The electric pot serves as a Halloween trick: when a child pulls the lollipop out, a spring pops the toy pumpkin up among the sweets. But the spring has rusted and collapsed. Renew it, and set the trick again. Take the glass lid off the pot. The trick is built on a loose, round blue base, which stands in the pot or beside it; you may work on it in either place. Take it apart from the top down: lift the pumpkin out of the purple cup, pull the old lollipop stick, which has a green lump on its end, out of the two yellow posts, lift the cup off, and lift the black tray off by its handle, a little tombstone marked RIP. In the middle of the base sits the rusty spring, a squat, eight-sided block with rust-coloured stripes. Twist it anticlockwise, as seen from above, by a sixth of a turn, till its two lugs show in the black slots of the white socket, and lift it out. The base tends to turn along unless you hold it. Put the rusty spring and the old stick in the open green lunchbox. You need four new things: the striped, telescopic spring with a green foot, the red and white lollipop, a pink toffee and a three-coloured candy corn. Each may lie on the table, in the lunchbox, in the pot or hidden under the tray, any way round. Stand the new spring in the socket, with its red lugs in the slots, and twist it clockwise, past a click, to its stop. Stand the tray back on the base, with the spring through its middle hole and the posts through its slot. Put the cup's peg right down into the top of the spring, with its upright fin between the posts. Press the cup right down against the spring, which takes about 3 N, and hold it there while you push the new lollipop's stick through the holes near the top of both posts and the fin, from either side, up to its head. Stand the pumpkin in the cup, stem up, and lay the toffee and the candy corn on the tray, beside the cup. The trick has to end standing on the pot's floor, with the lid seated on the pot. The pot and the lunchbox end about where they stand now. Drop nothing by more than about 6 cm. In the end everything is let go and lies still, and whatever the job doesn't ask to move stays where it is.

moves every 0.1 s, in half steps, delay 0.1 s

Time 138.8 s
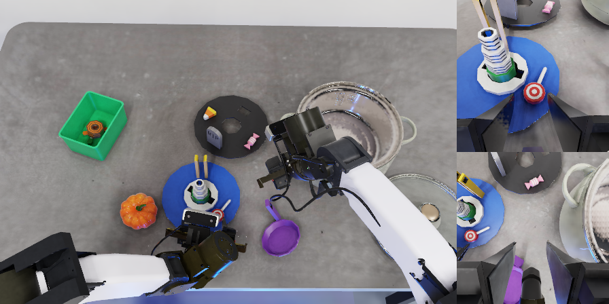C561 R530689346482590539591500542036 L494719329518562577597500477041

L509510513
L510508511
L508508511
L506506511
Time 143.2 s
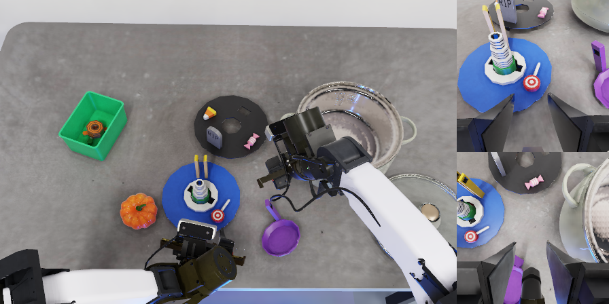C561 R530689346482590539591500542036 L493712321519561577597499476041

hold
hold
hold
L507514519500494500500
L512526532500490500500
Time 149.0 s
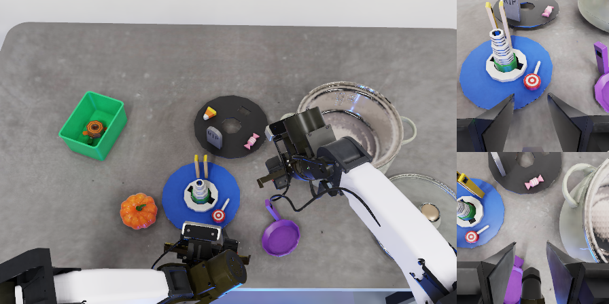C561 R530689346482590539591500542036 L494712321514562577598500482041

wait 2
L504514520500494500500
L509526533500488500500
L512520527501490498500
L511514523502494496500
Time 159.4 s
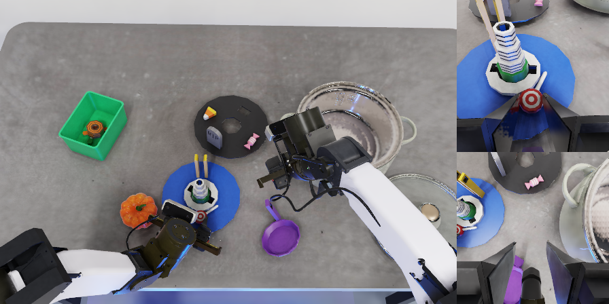C561 R530689346482590539591500542036 L486722332537561570589499454029

hold
R478504519500488500500 L498486499
R455508539500478500500 L498474499
R451512539500476500500 L500470500
R451510539500476500500 L500468500
R446510545500476500500 L499464497
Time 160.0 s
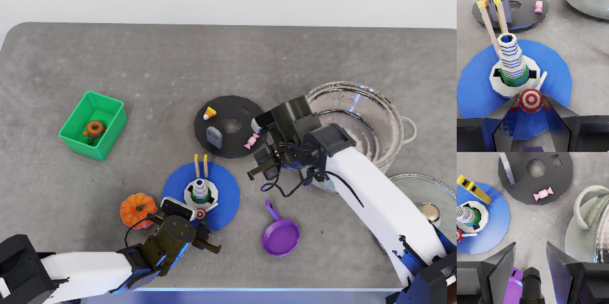C561 R523690352478590537586500551036 L486718332536561570589499454029

R440514547500474500500 L500460500
R461512528498482499500 L500474500
R461512526498482499500 L498490499
R452512537498478499500
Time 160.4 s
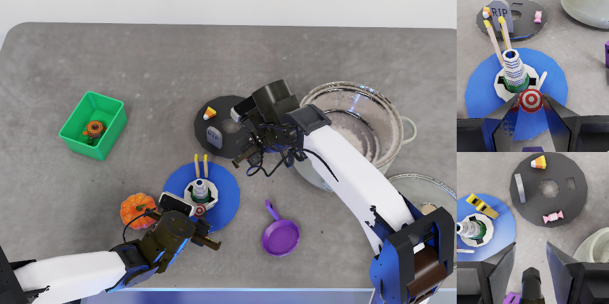C561 R514692361474590534579499562036 L486712331536562570589499454029

R446516541498476499500 L500494500
R460514525497482501500 L502494501
R467512518497484501500 L502494501
R469510519498484499500 L502496501
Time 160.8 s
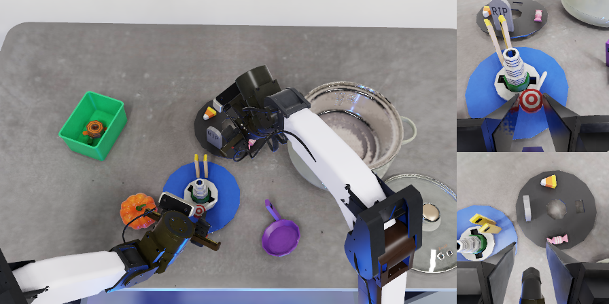C561 R506694368470590531571499571036 L486712331536562570589500454029

R470514517496484498500
R477514511496488498500
R481512507496490500500
R484510506497490501500
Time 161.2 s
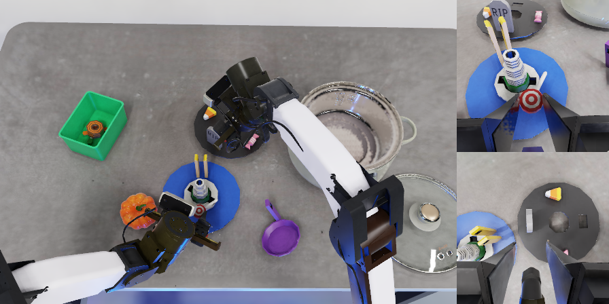C561 R501695372468590529565499576036 L486712331536562570589500454029

R485510504498492499500
R487510505498492499500
R485510504496492498500
R487512505496492500500
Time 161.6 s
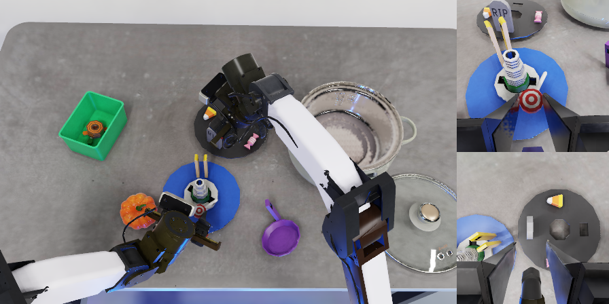C561 R499695374467590528562499578036 L486712331536562570589500454029

R490512498496494500500
R495510496
R497506496
R497508496
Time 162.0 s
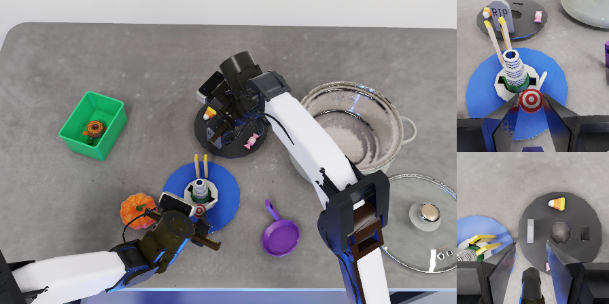C561 R498695375466590527560499580036 L486712331536562570589500454029

R497508496
R497510496
R497506496
R499504497
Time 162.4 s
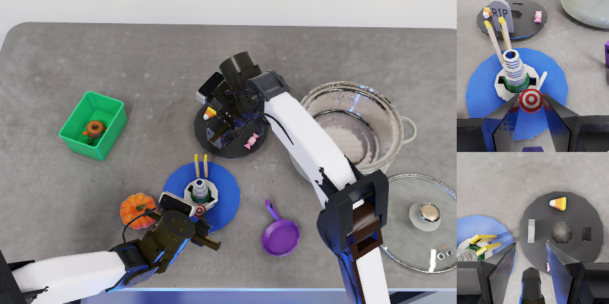C561 R498696375466590526560500580036 L486712331536562570589500454029

hold
hold
hold
hold
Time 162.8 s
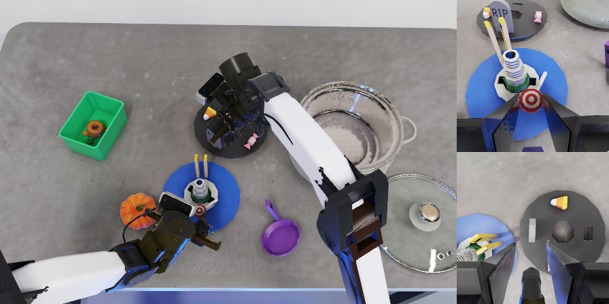C561 R498696375466591525560500580036 L486712331536562570589500454029

R489520506
R481538509500502500500
R485536508
R487530509
R488524512
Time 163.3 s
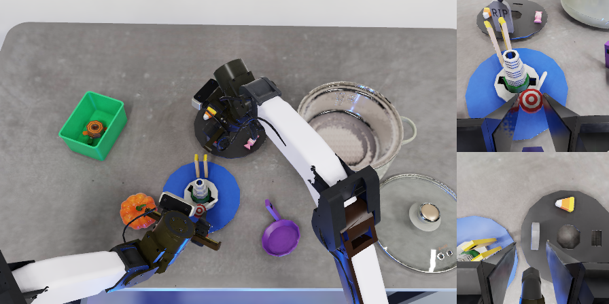C561 R495702375466591524559501581036 L486712331536562570589500454029

R492526512
R497516507
R497514507
R497514507
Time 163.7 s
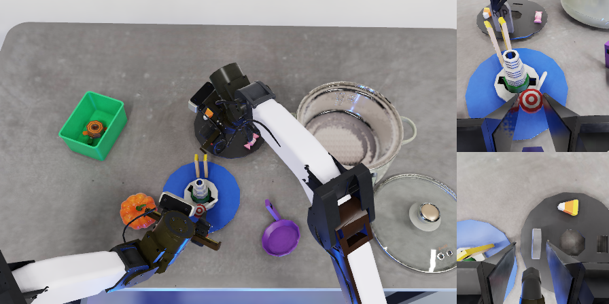C561 R493706376465590525559501581036 L486712331536562570589500454029

R497518507
R497516507
R497514505
R499512506
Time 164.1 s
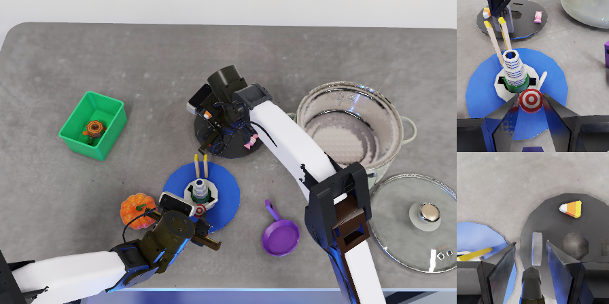C561 R492709377465591525559501581036 L486712331536562570589500454029

R499512506
R500510504
R500504504
R501502503501504498464
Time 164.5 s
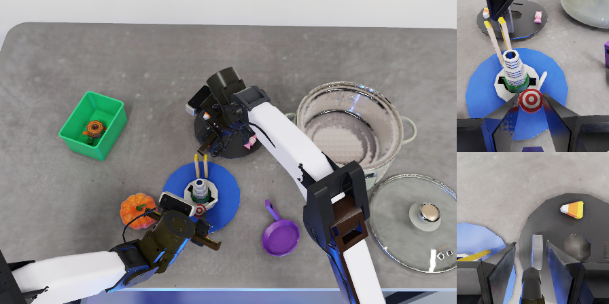C561 R491710378465590525559500581036 L486712331536562570589500454029

R503502504501504498464
R504502502501502498479
R502502501500502500491
R502502501500502500491
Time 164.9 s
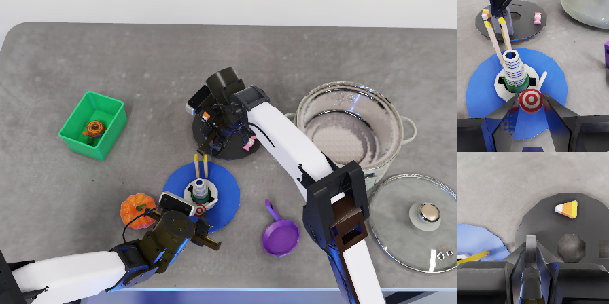C561 R491710378466590526560500580010 L486712331536562570589500454029

R502502501500502500491
hold
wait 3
R502476501 L476476500
R502452501 L453452498
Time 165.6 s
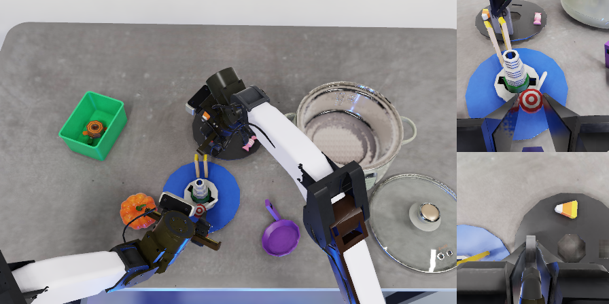C561 R491710378466591526560500580010 L485711332537561570589499454029

R504422497502494501491 L432440495
R504406495502488501491 L425444490495502506490
R509404480504478502491 L422444488495504506490
R512408464505470503491 L424442487495504506490
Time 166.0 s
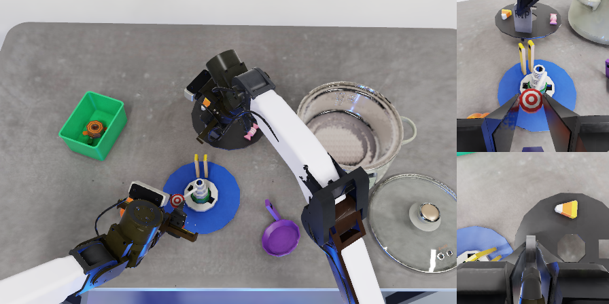C561 R492696378465590526558499581010 L473697332536559572590498456029

R502430448504468502491 L434448489496504505490
R490442440501468503491 L443454489496504505490
R486460440497472501491 L454464490496504505490
R481476432497474501491 L454460490496506505490
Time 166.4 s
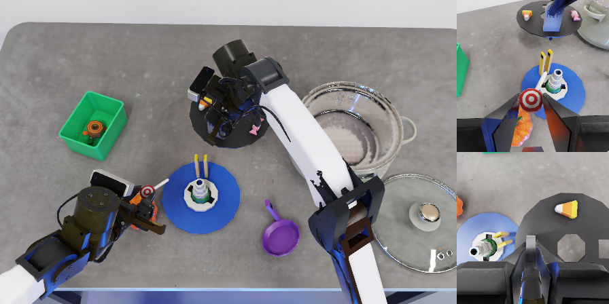C561 R493686369462591519544499590010 L460685331535560572590499457029

R480482425501474503491 L450458490496504503490
R479478435505476504491 L454460490
R476476438506476507491 L477482492496506503490
R477482432504478506491 L496498494496506503490
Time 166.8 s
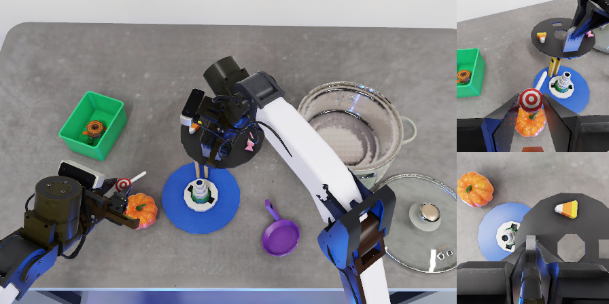C561 R491686355462592511531501595010 L451676331535560572590500457029

R479482437504480506491 L503504495
R477480436506478507491 L502500496
R475480431506476507491
R478480434504478506491
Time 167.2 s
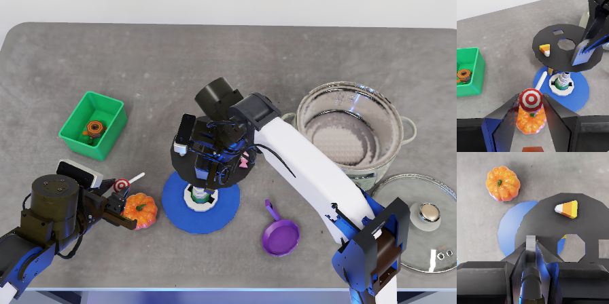C561 R488686342461592507519501598010 L451677330535561571589500455029

R480486444503480508491
R483490452503482508491
R485490462504484506491
R487488467504486506491
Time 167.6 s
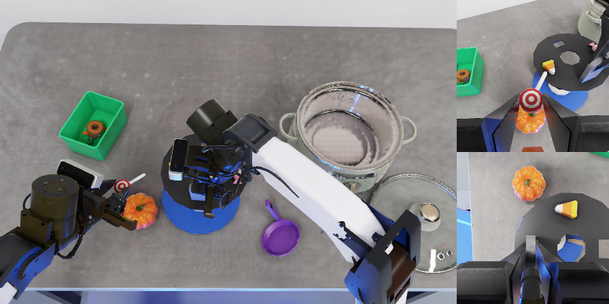C561 R485686331460592502508501600010 L451677330536562570589500455029

R488486479504490506491
R491492491504494506491
R493498497503496508491
R494500499504496506491
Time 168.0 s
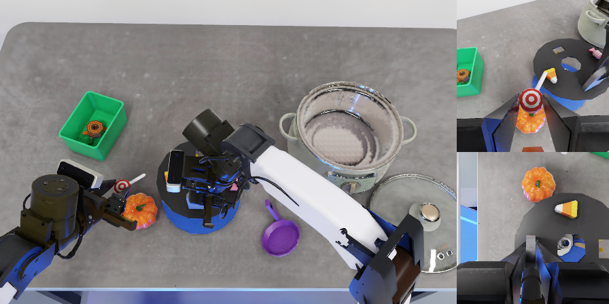C561 R485688328460592501504501600010 L451677330536562570589500454029

R493496501504496506491
R493496501503496508491
R494498499502496505491
R494492499502498505491
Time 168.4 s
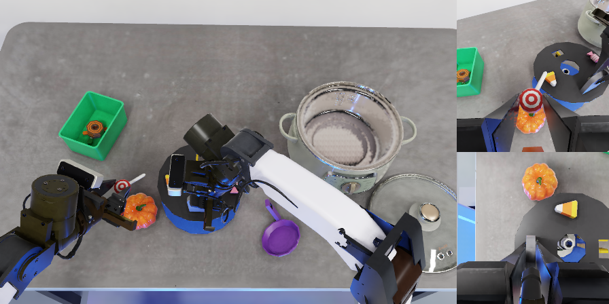C561 R485691328460592501504501600010 L451677330536562570589500454029

R494488499502498505491
R494488499502498505491
R494488499502498505491
R495488497502498505491
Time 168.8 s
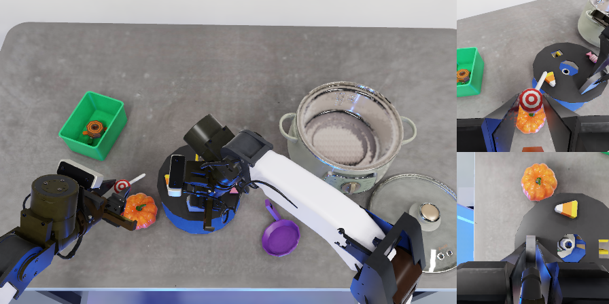C561 R484691328460591501504500600010 L451677330536562570589500455029

R496486498502496505491
R496488498
R496490500
R497494501
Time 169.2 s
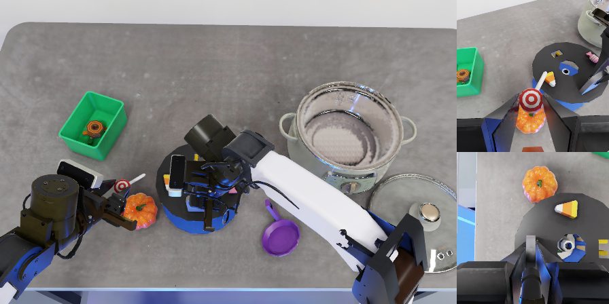C561 R484690328458591501503500600010 L451677330536562570589500455029

hold
hold
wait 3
R500506500
R500512500500502500491
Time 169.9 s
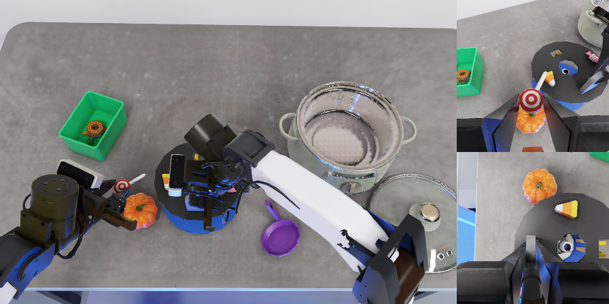C561 R484690328457591501502500600010 L451677330536562570589500455029

R499516502
R499512502
R499512502
R502514501
